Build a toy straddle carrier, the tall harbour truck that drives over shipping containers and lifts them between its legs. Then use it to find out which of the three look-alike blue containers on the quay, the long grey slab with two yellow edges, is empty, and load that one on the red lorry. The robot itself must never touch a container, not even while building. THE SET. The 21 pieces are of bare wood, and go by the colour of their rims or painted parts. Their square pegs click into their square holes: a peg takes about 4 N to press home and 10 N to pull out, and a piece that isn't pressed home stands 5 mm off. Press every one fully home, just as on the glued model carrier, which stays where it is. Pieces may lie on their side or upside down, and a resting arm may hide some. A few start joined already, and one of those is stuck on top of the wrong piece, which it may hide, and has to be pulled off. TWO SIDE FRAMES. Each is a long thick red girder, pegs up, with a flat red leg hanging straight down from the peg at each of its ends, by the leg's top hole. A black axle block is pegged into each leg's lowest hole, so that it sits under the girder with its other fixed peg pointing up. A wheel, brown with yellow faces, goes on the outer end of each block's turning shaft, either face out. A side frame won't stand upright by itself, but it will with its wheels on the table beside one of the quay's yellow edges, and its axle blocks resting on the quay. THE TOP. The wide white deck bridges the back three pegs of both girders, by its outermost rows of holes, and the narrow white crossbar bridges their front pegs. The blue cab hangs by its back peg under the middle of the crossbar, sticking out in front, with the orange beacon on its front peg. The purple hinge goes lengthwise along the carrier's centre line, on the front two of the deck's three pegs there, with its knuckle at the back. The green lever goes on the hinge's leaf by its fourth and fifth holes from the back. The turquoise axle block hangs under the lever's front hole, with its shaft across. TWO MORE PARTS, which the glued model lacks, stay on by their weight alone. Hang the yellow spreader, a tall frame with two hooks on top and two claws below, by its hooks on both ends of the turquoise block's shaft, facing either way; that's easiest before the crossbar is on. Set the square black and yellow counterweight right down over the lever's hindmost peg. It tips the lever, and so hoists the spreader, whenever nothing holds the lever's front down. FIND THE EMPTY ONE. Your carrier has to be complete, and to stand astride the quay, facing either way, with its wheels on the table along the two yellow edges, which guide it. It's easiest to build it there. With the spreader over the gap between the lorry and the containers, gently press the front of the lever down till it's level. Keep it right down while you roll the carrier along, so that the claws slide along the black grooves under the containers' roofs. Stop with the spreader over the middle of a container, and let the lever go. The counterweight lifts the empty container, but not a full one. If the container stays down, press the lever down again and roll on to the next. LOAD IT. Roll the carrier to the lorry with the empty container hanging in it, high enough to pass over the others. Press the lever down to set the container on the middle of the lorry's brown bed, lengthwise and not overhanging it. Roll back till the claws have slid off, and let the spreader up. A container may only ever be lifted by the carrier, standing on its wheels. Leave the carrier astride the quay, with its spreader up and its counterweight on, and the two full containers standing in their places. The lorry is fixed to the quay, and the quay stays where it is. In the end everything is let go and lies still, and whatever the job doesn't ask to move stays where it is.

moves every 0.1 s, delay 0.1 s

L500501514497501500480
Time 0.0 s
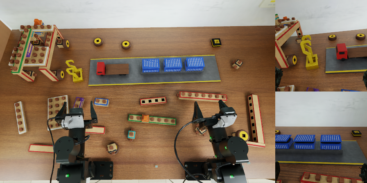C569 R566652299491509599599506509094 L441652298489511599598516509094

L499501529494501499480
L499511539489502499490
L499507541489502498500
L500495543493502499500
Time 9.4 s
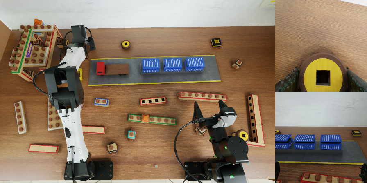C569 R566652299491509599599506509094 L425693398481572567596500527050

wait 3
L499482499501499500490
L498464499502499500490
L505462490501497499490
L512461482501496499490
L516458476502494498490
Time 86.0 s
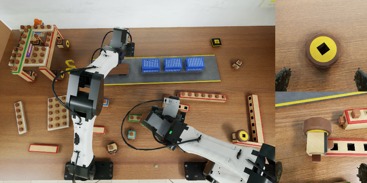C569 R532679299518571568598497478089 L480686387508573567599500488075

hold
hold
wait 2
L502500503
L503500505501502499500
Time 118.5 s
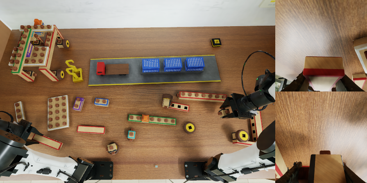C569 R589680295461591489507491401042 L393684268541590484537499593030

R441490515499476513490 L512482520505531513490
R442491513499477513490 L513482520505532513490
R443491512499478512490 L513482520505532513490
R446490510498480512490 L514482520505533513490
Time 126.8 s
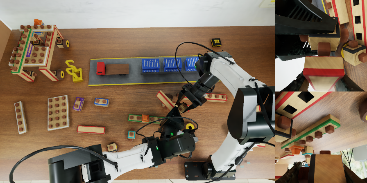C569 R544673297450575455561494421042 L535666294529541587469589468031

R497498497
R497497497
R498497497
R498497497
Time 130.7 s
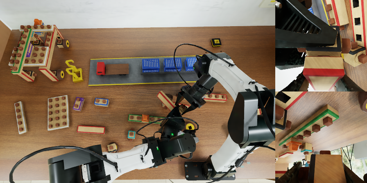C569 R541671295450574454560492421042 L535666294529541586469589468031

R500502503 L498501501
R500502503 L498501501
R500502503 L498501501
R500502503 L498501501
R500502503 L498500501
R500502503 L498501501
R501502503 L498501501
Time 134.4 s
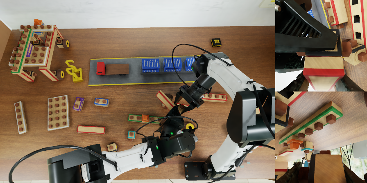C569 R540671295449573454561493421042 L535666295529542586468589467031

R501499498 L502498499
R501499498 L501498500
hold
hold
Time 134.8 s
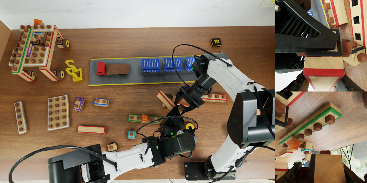C569 R540671294450574454561493421042 L535666294529542586469589467031

hold
hold
L500499500500500500508
R500501500 L500500500
L500500500500500500523
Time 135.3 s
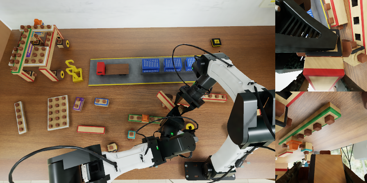C569 R540671294450574454561492421042 L535666294529542586469589467031

L500500500500500500523
L500500500500500500512
hold
hold
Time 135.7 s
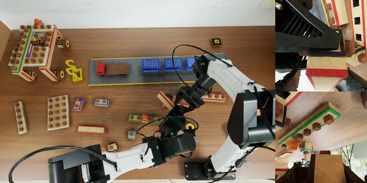C569 R540671294450574454561492421042 L535666294529542586470589467053

hold
L494496487
L488490475
L485485467
L483486466
L473491471499500500500
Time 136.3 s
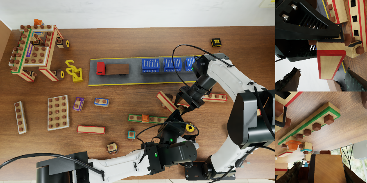C569 R540671294450574454561492421042 L533660285530542585469589467053

L465492476498501501500
L459490482496502500500
L459490485495502499500
R503501498504494499490 L463494487495503500500
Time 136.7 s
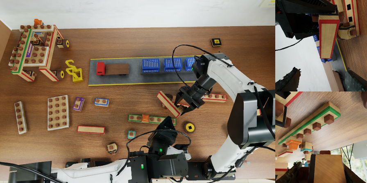C569 R540671294450574454561492421042 L522653280531544584468588466053

R506501494508489499490 L469499487494504501500
R511502490513482498490 L475504488494505502500
R515502486515476496490 L479506489494505502500
R518504484518470495490 L491510491496504502500
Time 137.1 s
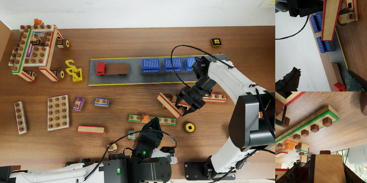C569 R541671293454577455568499427042 L511647277533546582470588463053

R520506484519467494490 L500512493497503503500
R523506482519464493490 L503516495497503505500
R524505482519462492490 L502516496497503505500
R525505482517462492490 L502515496498502505500
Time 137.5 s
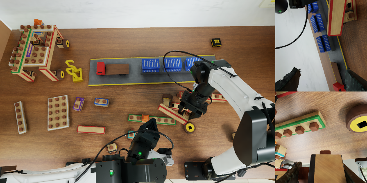C569 R546672288470587460587508452042 L510646276535547581471588462053

R524505484516462491490 L502515497498502505500
R523506486514465491490 L502514497498502505500
R522506488512467491490 L501514497498502504500
R521507489510470491490 L501512497498502503500
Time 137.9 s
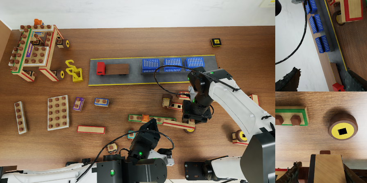C569 R551673282488594467599509487042 L510647276535548581469587462053

R519507490509472492490 L500510498499501503500
R517510491507475492490 L500508498
R516512493506478492490 L499505499
R513519494503484493490 L499502500
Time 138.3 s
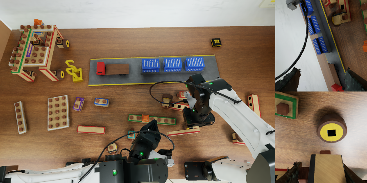C569 R555675278499597475599505514042 L510649275535549580467586461053

R511525496500490494490
R508516497500495495490
R507507498500497496490
R505503499500498496490
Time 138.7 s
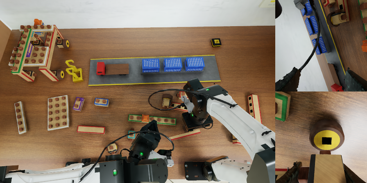C569 R556681278503597477597502523042 L510650275535550580466586461053

R505503499500498497490
R505502499500498497490
R505502499500499497490
R505502499500499497490
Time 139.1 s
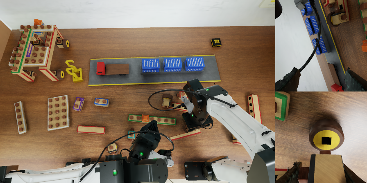C569 R557681278504597478597502524042 L510650275535550580466586461053

R504502499500499497490
R503502500
hold
hold
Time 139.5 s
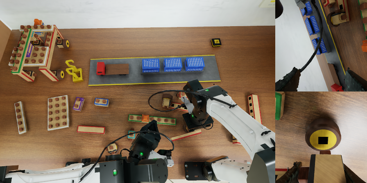C569 R558681278506597478597500525042 L510650275535550580466586461053

hold
hold
hold
R497501501500501502490
R494501502501501503490
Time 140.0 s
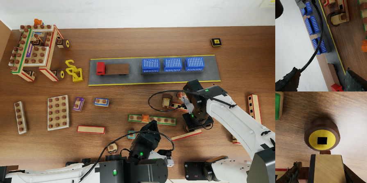C569 R558681278507597478597499525042 L510650275535550580466586461053

R494502501
R496503500498501502490
R497504499497501501490
R497505499497501501490
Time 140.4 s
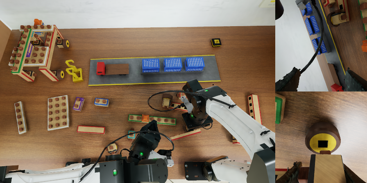C569 R557682278506598479597499526042 L510650275535550580466586461053

R497503500
R497502500
R497502500
R497501499
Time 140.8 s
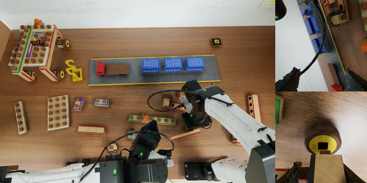C569 R557683279507597478597499526042 L510650275535550580466586461053

R497501499
R497501499
R497501499
R498500500
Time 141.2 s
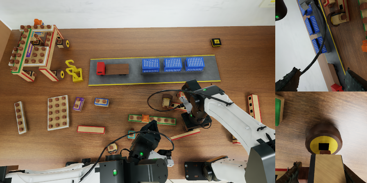C569 R557683278506597477597500525042 L510650275535550580466586461053

hold
hold
hold
hold
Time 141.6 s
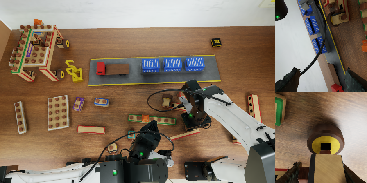C569 R556683278505597477597501525042 L510650275535550580466586461053

R500501501
R500502502
R500503502499501500490
R500503501
R500503501
R500502502500500500490
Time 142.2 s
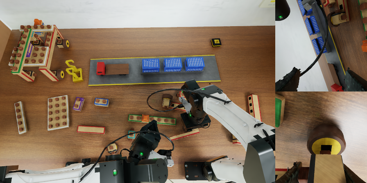C569 R556684278505597475597501525042 L510650275535550580466586461053

R500502501
R501503501499500499490
R500502502
R500502502
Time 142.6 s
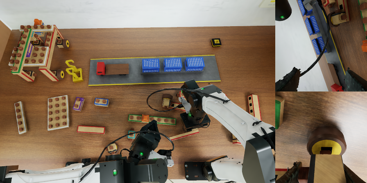C569 R556685278506596474597501525042 L510650275535550580466586461053

R500501502
R500501502
R500502502500501500490
R501502501
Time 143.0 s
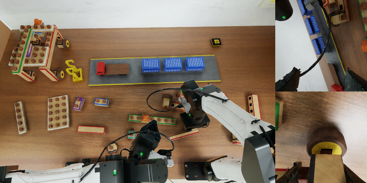C569 R556686278506596474597501525042 L510650275535550580466586461053

R501503501499500499490
R501504501
R501504501
R501504501
R501504501
R501504501
R501504501
R501504501
R501504501
R501504501
R501504501
R501504501
R501504501
R501504501
R501504501
R501504501
R501504501
R501496499
R501489498
R500484500
R499479503
R498483509506500501490
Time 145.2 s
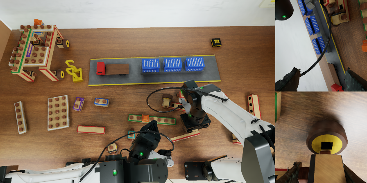C569 R557684276507595470597501525042 L510650275535550580466586461053

R499489510508500501490
R500493508508499501490
R501495506508499501490
R502498504506499501490
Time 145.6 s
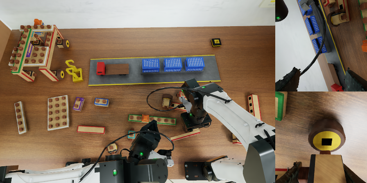C569 R556682278506596474597501525042 L510650275535550580466586461053

R502501501504499500490
R503503500
R503503500
R503501500
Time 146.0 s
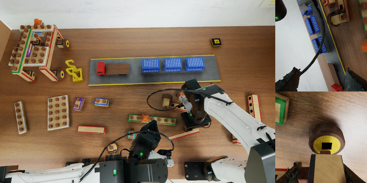C569 R556683278505597477597501525042 L510650275535550580466586461053

R503500500
R503499500
R503499500
R503499500
R503499500
R503499500
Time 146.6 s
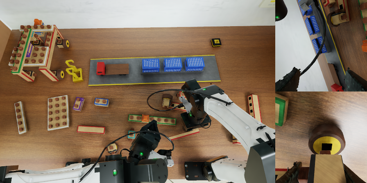C569 R556683278505597477597501525042 L510650275535550580466586461053

R502499501
R501499501
hold
hold
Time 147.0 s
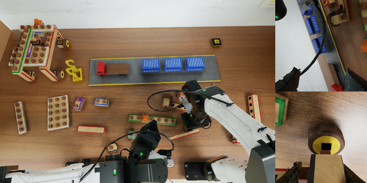C569 R556683278505597478597501526042 L510650275535550580466586461053

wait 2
R501501501500507498490
R502502502500513496490
R501504501500512496490
R500505501499509497490
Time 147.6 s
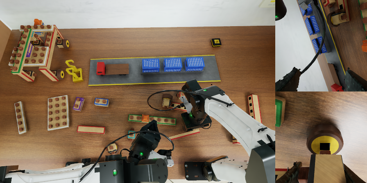C569 R557683279506598479598499522042 L510650275535550580466586461053

R500506500498506497490
R501507499497505498490
R501507499496504498490
R501507498496503498490
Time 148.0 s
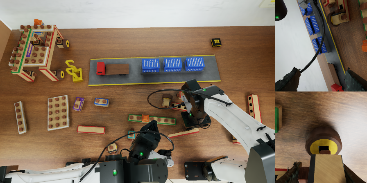C569 R557684279506598479598498518042 L510650275535550580466586461053

R500506498497503498490
R500505499497503498490
R500506499497503498490
R501506499497503498490
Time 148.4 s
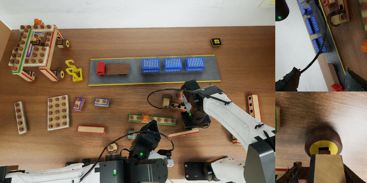C569 R557685279507597478598497517042 L510650275535550580466586461053

R500506499497503499490
R500505499497503499490
R500506498497502499490
R500506498497502499490
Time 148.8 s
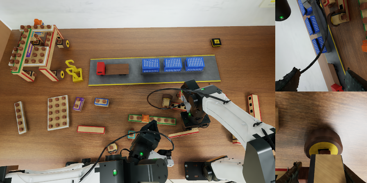C569 R557685279507597477598497517042 L510650275535550580466586461053

R500506498497502499490
R500505497496502498490
R500505497497502499490
R500504498497502499490
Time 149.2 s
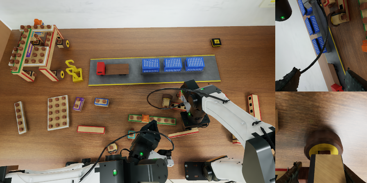C569 R557686279507597477598497517042 L510650275535550580466586461053

R500504498497502499490
R500504498498502499490
R500504498498502499490
R500504498497502499490
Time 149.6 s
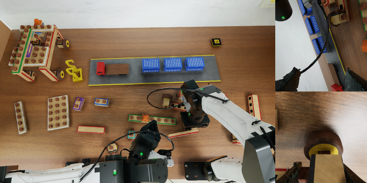C569 R557686279507597476599497517042 L510650275535550580466586461053

R501503498497502499490
R501504498497501499490
R500504499
R500504499
R500504498
R500504498
R500504498
R500496498499501499490
R501488498499500500490
R500484500
R499479503
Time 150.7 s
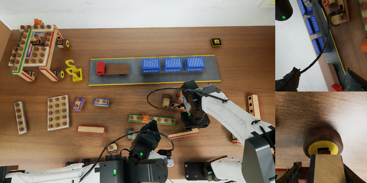C569 R557685278508596473599496516042 L510650275535550580466586461053

R496482509505501503490
R496488510506502505490
R496492507506503506490
R497494506505503506490
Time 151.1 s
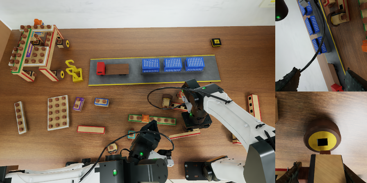C569 R557682278507596474599497516042 L510650275535550580466586461053

R496497503504502505490
R497502501502501504490
R497503500501501503490
R498502500500501503490
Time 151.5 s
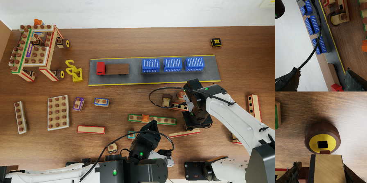C569 R557683279505597477599499514042 L510650275535550580466586461053

R498501500
hold
R498500500
hold
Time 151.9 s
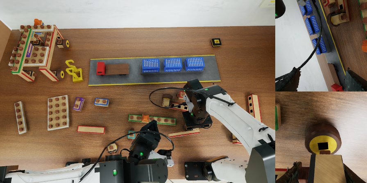C569 R557683279504597478599499514042 L510650275535550580466586461053

hold
hold
hold
hold
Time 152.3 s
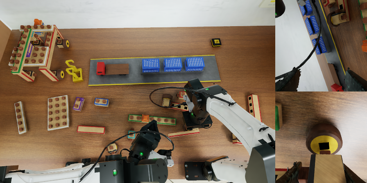C569 R557683279502597477599500513042 L510650275535550580466586461053

hold
hold
hold
R499501499500498501490
R499502498499495502490
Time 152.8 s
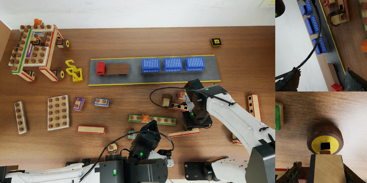C569 R556683279502597477599501513042 L510650275535550580466586461053

R499503498498496501490
R499503499498497501490
R500504499
R500505499498499500490
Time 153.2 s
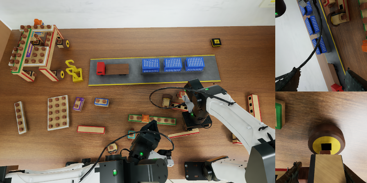C569 R556683278501597477599503517042 L510650275535550580466586461053

R500505499
R500505498497500499490
R500505498497500499490
R500504499
